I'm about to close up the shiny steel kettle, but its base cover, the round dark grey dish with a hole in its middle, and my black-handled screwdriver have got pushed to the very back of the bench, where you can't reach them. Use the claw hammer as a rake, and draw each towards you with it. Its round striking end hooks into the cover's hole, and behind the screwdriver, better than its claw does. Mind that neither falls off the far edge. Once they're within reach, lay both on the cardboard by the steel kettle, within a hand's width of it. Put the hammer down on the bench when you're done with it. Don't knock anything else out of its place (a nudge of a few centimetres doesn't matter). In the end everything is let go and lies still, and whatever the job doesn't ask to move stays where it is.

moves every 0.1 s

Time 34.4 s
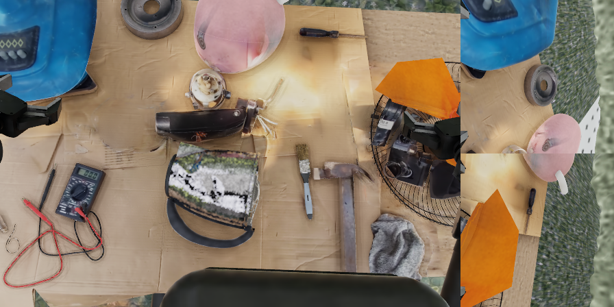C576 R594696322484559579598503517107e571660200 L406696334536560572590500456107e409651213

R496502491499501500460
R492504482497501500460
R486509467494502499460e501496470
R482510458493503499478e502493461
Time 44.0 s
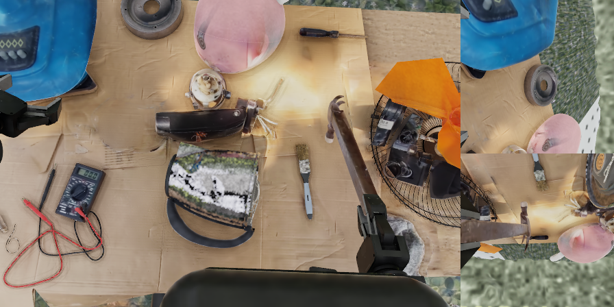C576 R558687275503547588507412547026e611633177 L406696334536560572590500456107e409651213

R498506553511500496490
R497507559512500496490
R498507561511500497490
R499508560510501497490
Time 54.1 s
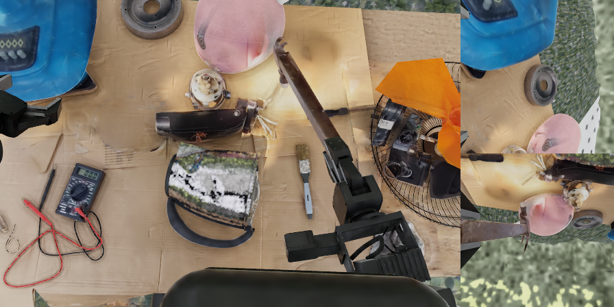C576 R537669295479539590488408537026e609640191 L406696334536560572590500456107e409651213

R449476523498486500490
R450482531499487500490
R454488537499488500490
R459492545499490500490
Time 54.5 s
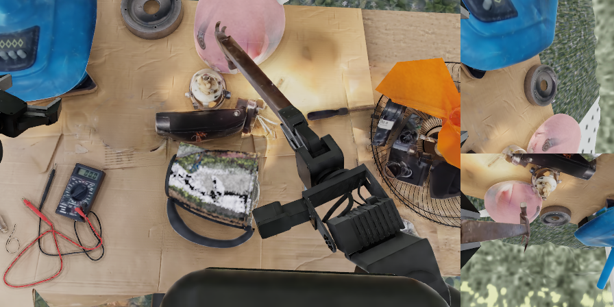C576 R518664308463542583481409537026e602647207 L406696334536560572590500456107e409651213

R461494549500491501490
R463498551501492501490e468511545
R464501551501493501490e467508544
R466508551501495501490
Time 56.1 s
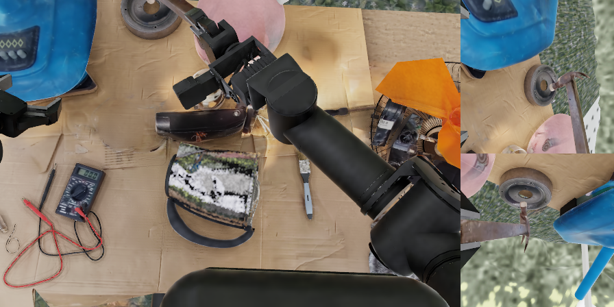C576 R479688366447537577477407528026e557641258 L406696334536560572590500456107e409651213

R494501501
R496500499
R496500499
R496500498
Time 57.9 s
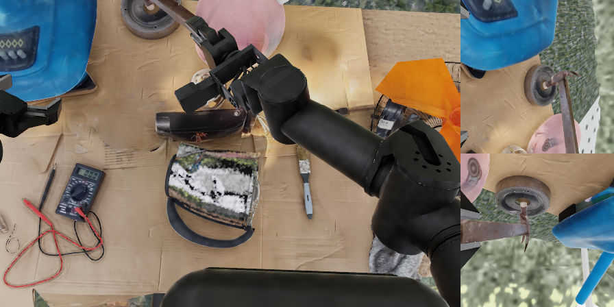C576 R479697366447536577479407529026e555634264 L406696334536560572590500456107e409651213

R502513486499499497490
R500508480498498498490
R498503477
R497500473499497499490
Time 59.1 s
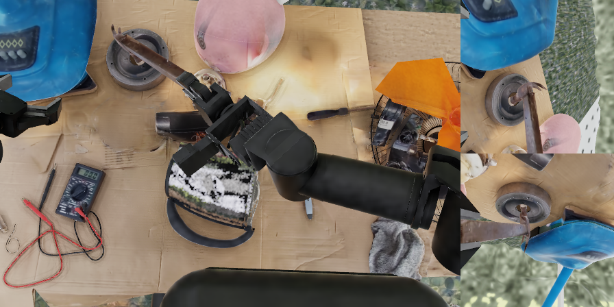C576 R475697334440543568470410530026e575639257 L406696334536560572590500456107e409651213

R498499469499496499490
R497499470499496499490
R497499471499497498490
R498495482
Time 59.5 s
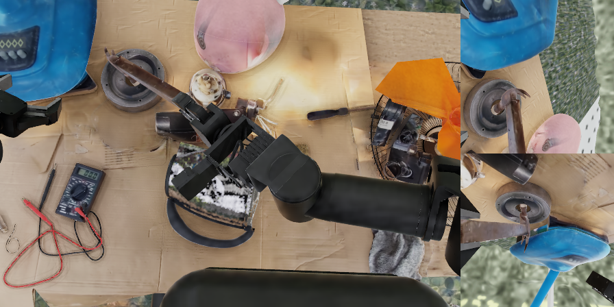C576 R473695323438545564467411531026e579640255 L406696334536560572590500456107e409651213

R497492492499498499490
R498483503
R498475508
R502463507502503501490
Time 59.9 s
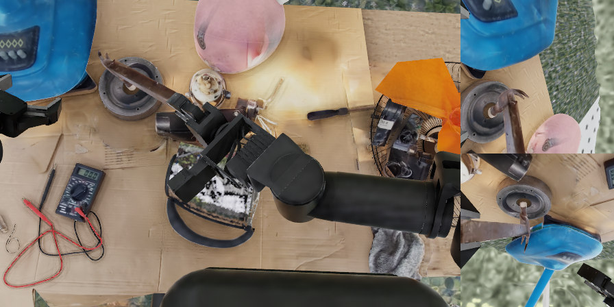C576 R472689322438547563465412532026e581638256 L406696334536560572590500456107e409651213

R508456503502504502490
R509459500502504502490
R508465499503503501490
R505480501502502501490
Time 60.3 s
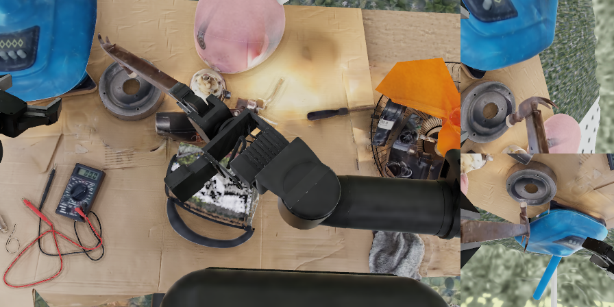C576 R474676321440545566468411532026e585636256 L406696334536560572590500456107e409651213

R502491503
R502497504
R502498503
R502498503
R502498503
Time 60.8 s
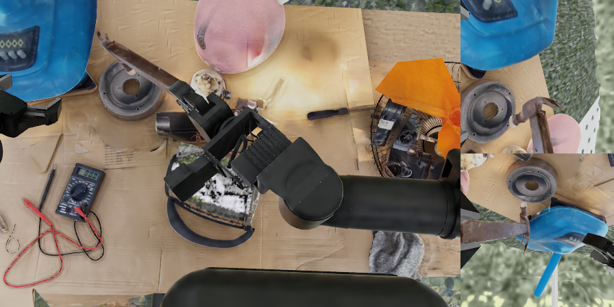C576 R475674321440544567469410532026e586636256 L406696334536560572590500456107e409651213

R501499502
hold
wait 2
R510497494
R519495488501501500490
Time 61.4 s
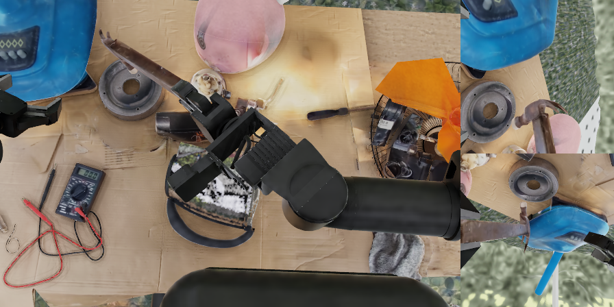C576 R477673321440544567469410531026e589636255 L406696334536560572590500456107e409651213

R535492477501503500490
R545491468500503501490
R551491463500503501490
R553491463501503501490
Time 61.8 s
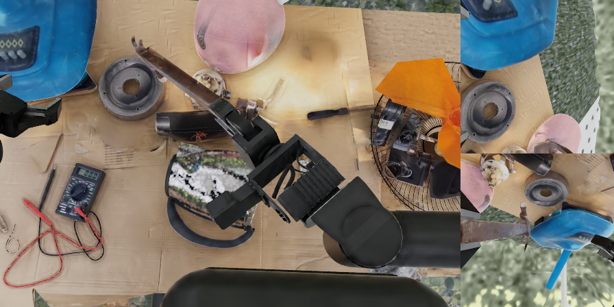C576 R495668309443541571472409530026e604633244 L406696334536560572590500456107e409651213

R554495463500504501490
R554501464499504500490
R556508466499505500490
R557513467499506500490
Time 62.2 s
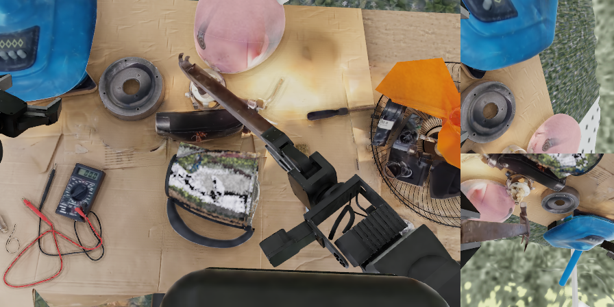C576 R516668296447539576475408530026e620625228 L406696334536560572590500456107e409651213

R558516467498507499490
R558517466498507499490
R555518466497508500490
R552520464495510500490
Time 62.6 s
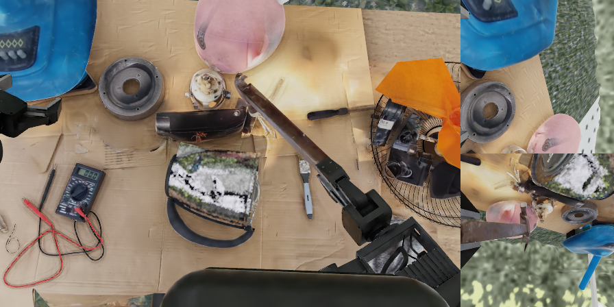C576 R538673284456539581479408533026e630613213 L406696334536560572590500456107e409651213

R546522462494514500490
R541523461493516501490
R535525459491518503490
R533524460490519504490
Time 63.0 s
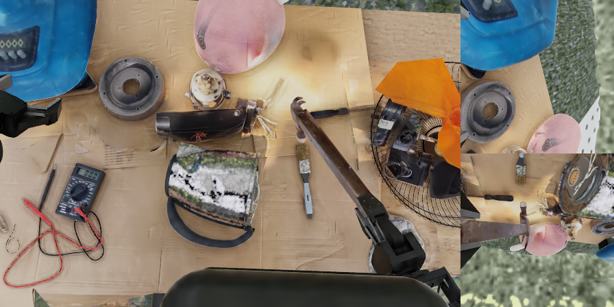C576 R555681269476545586491411545026e632610206 L406696334536560572590500456107e409651213

R522519465490519506490
R514513472491519508490
R505508478492519510490
R501507482492520511490e492518481
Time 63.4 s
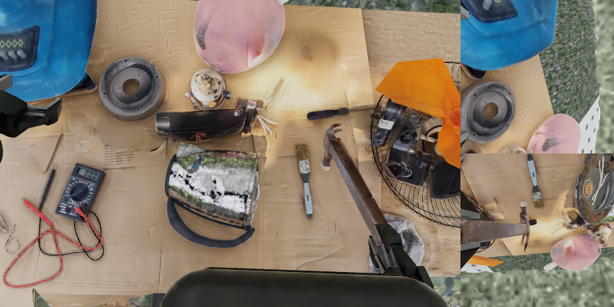C576 R561687259492553584512416554026e630613202 L406696334536560572590500456107e409651213

R498506483492521512490e490518477
R500507481492521512490
R501507483492520513490
R501506486494519515490
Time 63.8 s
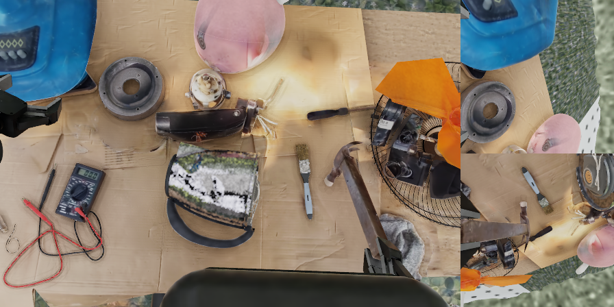C576 R561689253507562578546428553026e627618194 L406696334536560572590500456107e409651213

R502506489495517516490
R503508490496516517490
R505508491497516518490
R505509491497516519490
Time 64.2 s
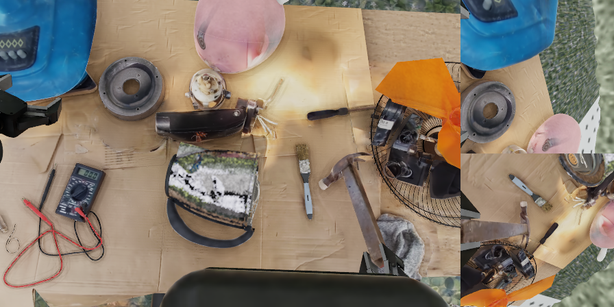C576 R561691250508566574574446540026e628614190 L406696334536560572590500456107e409651213

R504511490497515518490
R504511490497515518490
R503511489497515518490
R502510490497515518490
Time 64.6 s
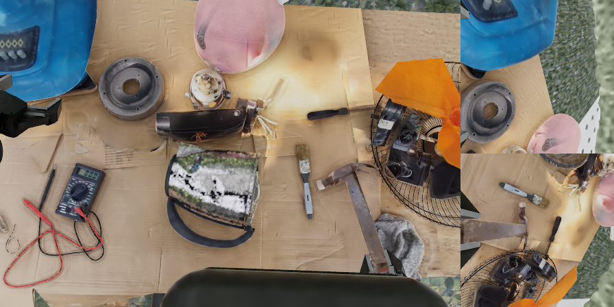C576 R562694248507569572593469521026e629610189 L406696334536560572590500456107e409651213

R501509491497516518490
R500508492498516518490
R499510489498514517490
R499512486497512515490
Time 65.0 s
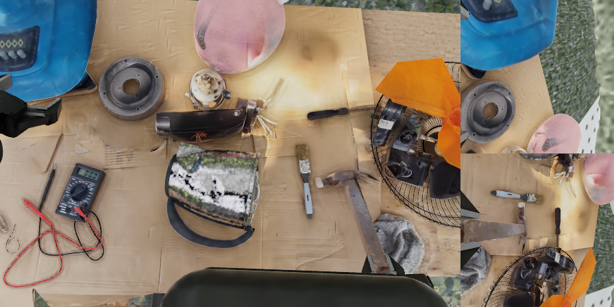C576 R563696247505570571600492500026e628611185 L406696334536560572590500456107e409651213

R498522478494508510490e492506481
R498532470491504506490e490508479
R499541468488502503490
R498545470487501501490
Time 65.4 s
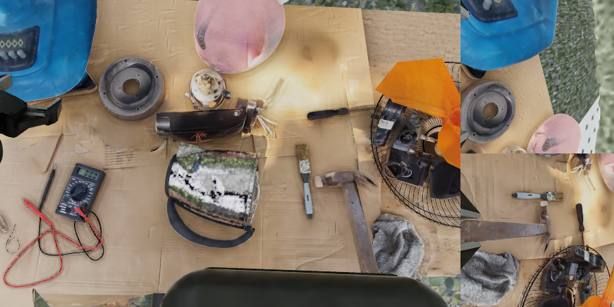C576 R562708238504577563600499495026e624614179 L406696334536560572590500456107e409651213

R498548476488500501490
R498549481489500501490
R499546487490500501490
R498544491492500501490
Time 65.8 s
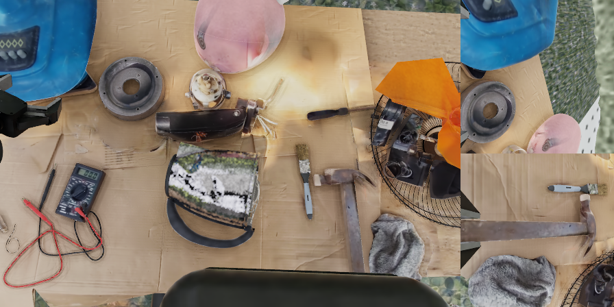C576 R562726232503585552600499495026e619622176 L406696334536560572590500456107e409651213

R498538495494500501490
R498534496495501501490
R498524497496500501490
R498517496497500501490
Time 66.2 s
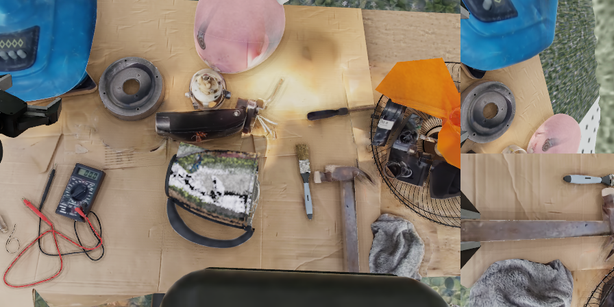C576 R562736232504587549600498495026e615627175 L406696334536560572590500456107e409651213

R500500500500500500490
R500500500
R500495498
R498497497
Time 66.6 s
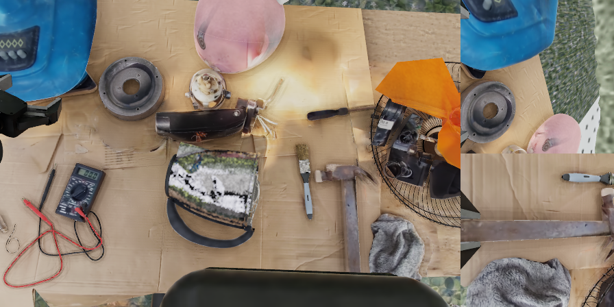C576 R563735233505587550600497495026e614628175 L406696334536560572590500456107e409651213

R498498497
R498501497
R498501497
R498501497499500501521
R499501497499500501521
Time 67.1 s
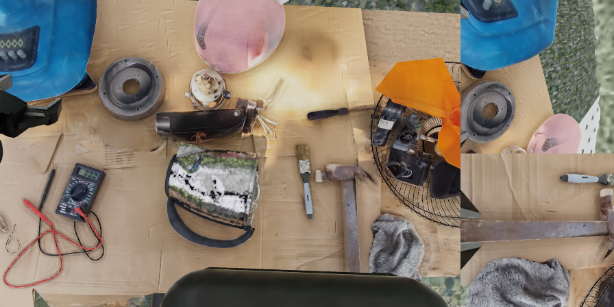C576 R563735233505587550600498494034e615627175 L406696334536560572590500456107e409651213

R499501497499500501519
R500501497499500500506
R500501497
R499501498
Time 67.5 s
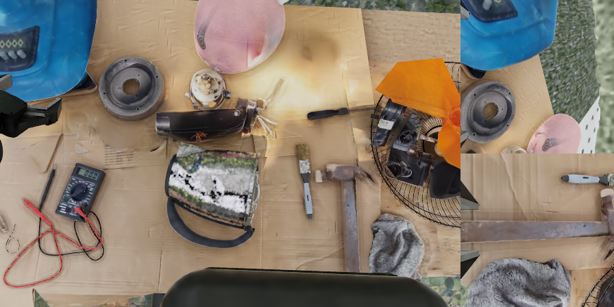C576 R562735233504587549600498494046e615627175 L406696334536560572590500456107e409651213

hold
hold
R500494501
R499487502
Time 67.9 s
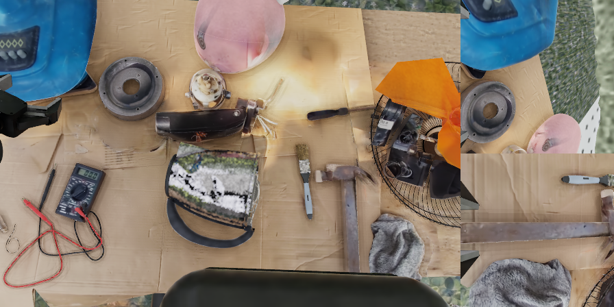C576 R562734232504587549600498494046e616627176 L406696334536560572590500456107e409651213

R499480509500497500500
R499477516500494499500
R499478531500489497500
R497481540499485495500
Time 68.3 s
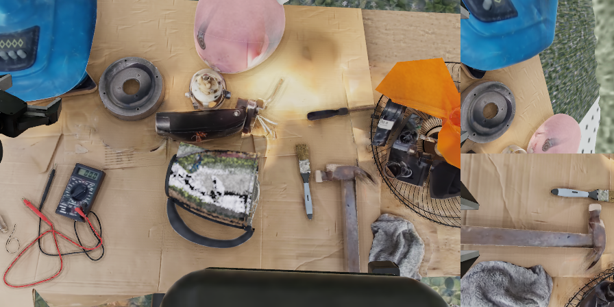C576 R561727238501589546600496506046e620624182 L406696334536560572590500456107e409651213

R496485554500480494500
R495489560500476493500
R496491565501476493500 L503503501498497500478
R495491566500476493500 L506507502495494500478
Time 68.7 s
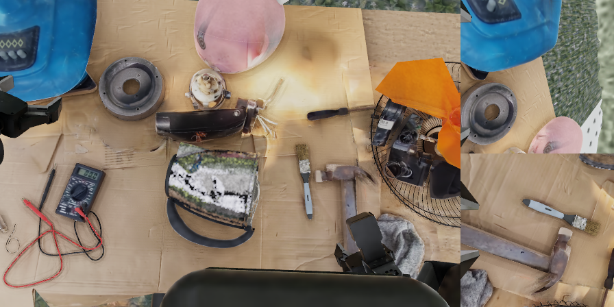C576 R560724255495590542593489535046e622627194 L405697334534561572591500458103e409651213

R494492563499476493500 L514511505492490500482
R494491565500476493500e486518545 L517513507490487500495
R495493562501476493500e486514548 L523514509488485499500
R494495559500476493500 L524515510486483499500
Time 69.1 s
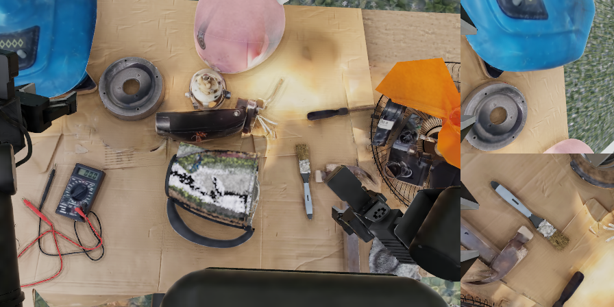C576 R558723279489593535570482569046e618633215 L410705334517574565598495480085e418655220

R495497555499476492500 L527515512486482498500
R495497554499476492500 L527515513487482498500
R495498553499475492500 L527516513486482499500
R496498553500475492500 L528516513486482499500
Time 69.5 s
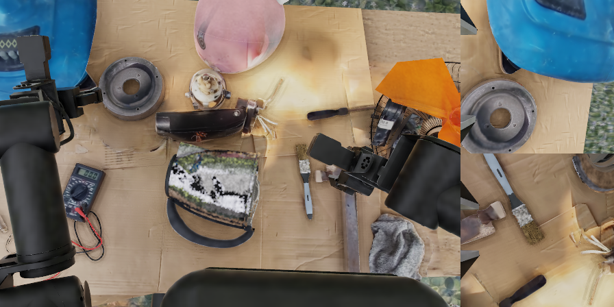C576 R556723298487596526539480590046e613630236 L418714336500587549600495508085e433657235

R497499552500475492500 L527516514487483498500e538490545
R497500550499476491500 L523518514488484497500e528486542
R499504548499479492500 L515520513490486498500
R499508547499481493500 L514521514491488498500
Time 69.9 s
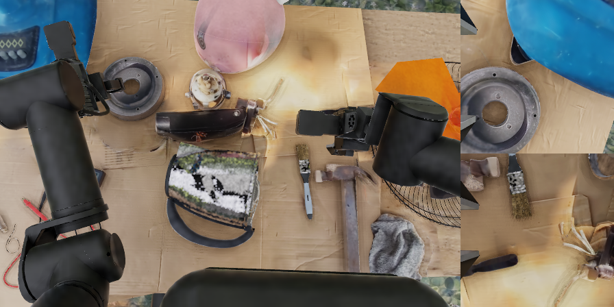C576 R554725316489597519506481598046e605625252 L426722340492594533595498531085e444652250

R503513540500485494500 L508521512493490499500
R503515534500488495500e473505516 L505519511495492499500
R504514524499492497500e478507510 L504515508496495499500
R502511517500495498500 L504511507497497499500
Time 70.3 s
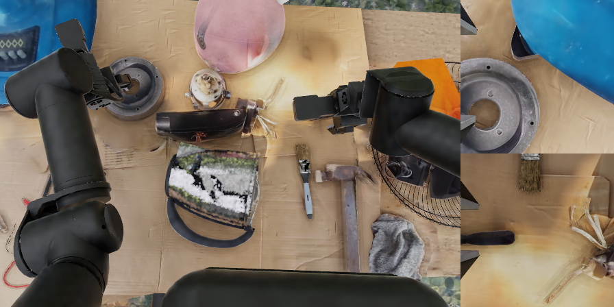C576 R556731328491598517490482598046e596625259 L428730343489596525592500540085e444647258

R501505509 L501504505e492493508
R500502503 L499500502e492498502
L495500500
L499502499
